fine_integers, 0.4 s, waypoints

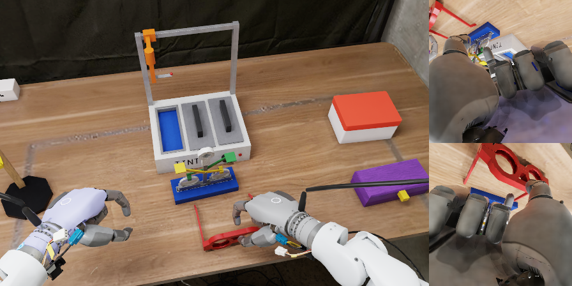R 392 -42 72, 9 32 -94, -100 7 -7, 27, tips -63 -142 230, -59 -177 230, -30 -142 132, -9 -145 128, 10 -152 121. L 419 190 167, 3 -44 -90, 100 -2 4, 25, tips -55 155 215, -54 189 216, -24 158 120, -4 160 116, 15 165 107. Camera 37 98 885, 59 -13 -79, -22 -98 0
39232,-4192,7241,-19540,20614,2510,2706,-6269,-14168,23004,-5860,-17681,23032,-3010,-14199,13197,-935,-14450,12833,981,-15163,12059,41877,19030,16726,19821,19199,-4176,2526,-5512,15471,21465,-5350,18904,21592,-2449,15762,11979,-358,15961,11608,1542,16542,10743

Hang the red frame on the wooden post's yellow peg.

37728,-6973,9398,-19418,23310,104,4299,-6560,-13569,23139,-6143,-18386,23195,-3010,-14200,13197,-935,-14449,12835,981,-15163,12059,39423,5294,11337,18682,19578,-4457,2825,-5509,15476,21464,-5321,18828,21571,-2452,15767,11972,-360,15965,11602,1540,16546,10738
